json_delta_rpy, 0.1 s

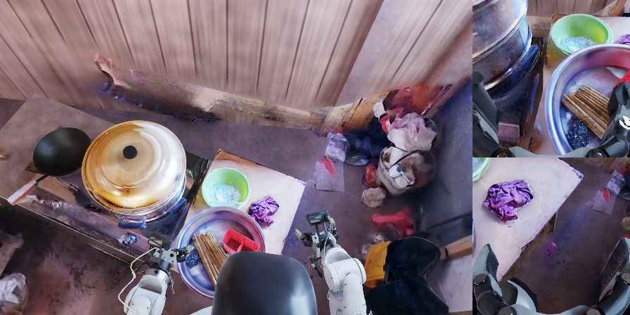R 439 -223 185, 76 25 -60, 34 -94 4, 120. L 351 242 208, 95 -16 -28, -17 -99 -3, 120. Camera 65 33 1341, 47 3 -88, 11 -99 2

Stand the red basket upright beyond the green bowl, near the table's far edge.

{"right": {"position": {"x": -7.7, "y": 10.5, "z": -2.3}, "rotation": {"roll": -0.3, "pitch": 0.6, "yaw": 3.8}, "grip": 0.96}}
